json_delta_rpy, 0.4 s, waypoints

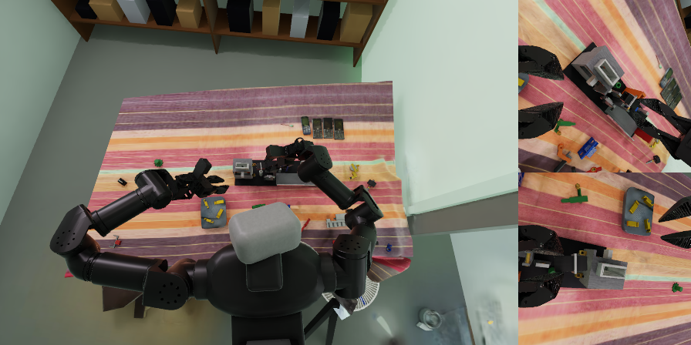R 444 -38 178, 5 55 -83, 99 8 11, 25. L 357 154 208, 24 -58 -78, -79 -59 19, 32. Camera 66 0 1286, 30 0 -96, -5 -100 -2

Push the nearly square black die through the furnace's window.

{"right": {"position": {"x": 2.6, "y": 10.6, "z": -29.9}, "rotation": {"roll": -2.2, "pitch": 3.9, "yaw": -5.7}, "grip": 0.00}, "left": {"position": {"x": -10.0, "y": 2.7, "z": -27.4}, "rotation": {"roll": 0.9, "pitch": -7.5, "yaw": 1.4}, "grip": 0.36}}
